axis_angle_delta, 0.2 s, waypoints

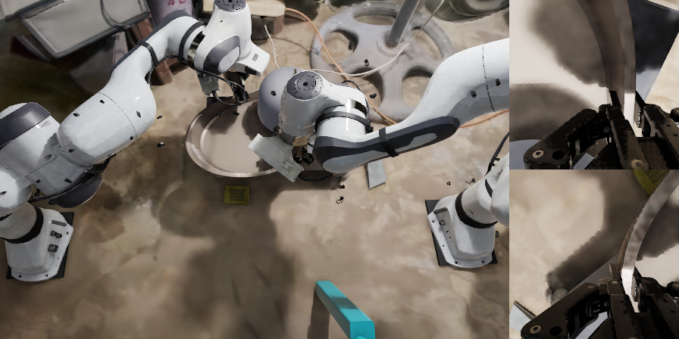R 127 -119 206, 0 3 -100, 66 75 2, 13. L 335 19 204, -4 1 -100, 95 31 -3, 18. Camera -284 -29 1123, 39 1 -92, -3 -100 -2

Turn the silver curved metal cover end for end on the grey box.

right position: 0.7 2.4 0.1; rotation: 0.00 0.00 -1.00 9.5; gripper: 0.0
left position: 2.6 -2.2 0.1; rotation: 0.00 -0.09 -1.00 10.0; gripper: 0.0
